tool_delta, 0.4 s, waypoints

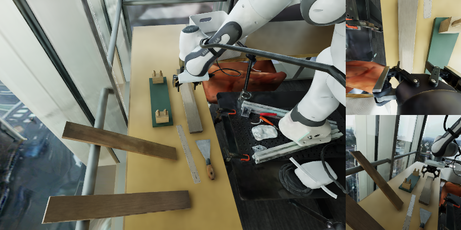R 73 727 711, 1 100 1, -99 1 -14, 85. Camera 827, 0 80 60, 100 0 0

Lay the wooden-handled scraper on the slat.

R682471480502501502501
